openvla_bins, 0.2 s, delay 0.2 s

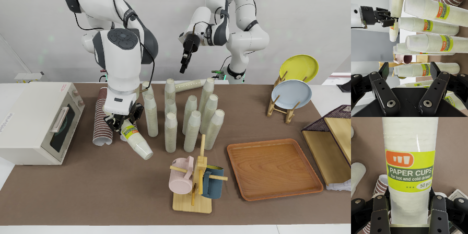R -187 44 646, -19 67 72, -73 40 -56, 46. L 32 -224 792, -32 91 -26, -3 27 96, 76. Camera 797, 2 -59 -81

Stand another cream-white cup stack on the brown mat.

133 124 126 126 129 129 17 141 126 110 132 129 125 222
